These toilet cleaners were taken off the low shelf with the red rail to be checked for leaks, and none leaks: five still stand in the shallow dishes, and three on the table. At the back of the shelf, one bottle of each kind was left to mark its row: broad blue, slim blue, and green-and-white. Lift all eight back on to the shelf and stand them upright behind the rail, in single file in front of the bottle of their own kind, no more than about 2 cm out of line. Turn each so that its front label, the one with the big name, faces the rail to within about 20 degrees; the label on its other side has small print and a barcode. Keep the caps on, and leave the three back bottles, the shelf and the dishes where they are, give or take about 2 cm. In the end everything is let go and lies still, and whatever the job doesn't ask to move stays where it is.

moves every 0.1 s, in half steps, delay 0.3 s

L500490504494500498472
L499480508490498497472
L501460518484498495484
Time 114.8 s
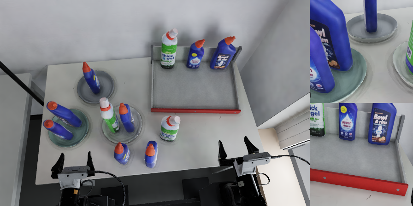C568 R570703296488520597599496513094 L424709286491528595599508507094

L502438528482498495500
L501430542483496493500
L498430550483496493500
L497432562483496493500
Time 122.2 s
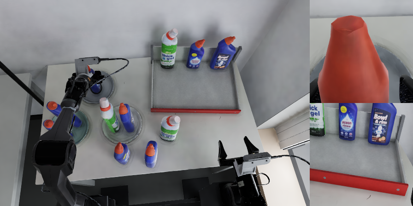C568 R570703296488520597599496513094 L426715373492574567599501511067

L500498500500500500460
L500498500500500500460
L500498500500500500463
L502498500500500500477
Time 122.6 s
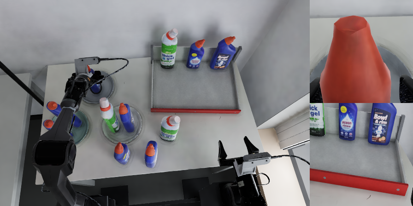C568 R570703296488520597599496513094 L426715373492574567599501511067

L502498500500500500477
L502498500500500500477
L502484500
L502468500
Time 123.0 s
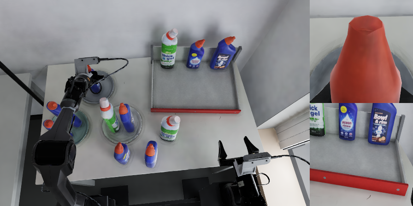C568 R570703296488520597599496513094 L426715373492574567599501511040

L502448500
L504428504
L503420508510502501490
L505414512516502501490
L503428514516502501490
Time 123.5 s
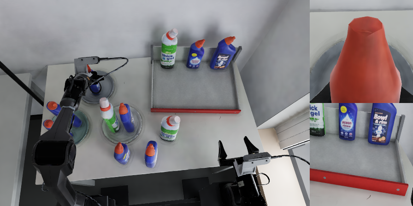C568 R570703296488520597599496513094 L426714372492577563599501511040

L503442514514502501490
L503454512514502501490
L501456512514502499490
L503456512514502499490
